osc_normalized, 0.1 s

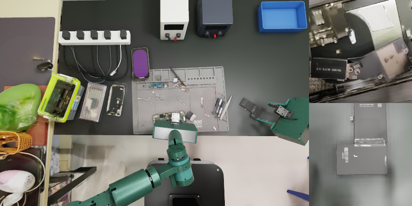R 482 -279 72, 27 39 -88, 82 -57 0, 71. L 446 84 27, 30 -4 -95, -11 -99 1, 65. Camera 421 140 814, 13 3 -99, 1 -100 -3

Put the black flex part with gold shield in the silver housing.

[0.000, 0.000, 0.000, 0.000, 0.000, 0.000, -0.79, 0.003, 0.005, -0.006, 0.000, 0.000, 0.000, -0.34]
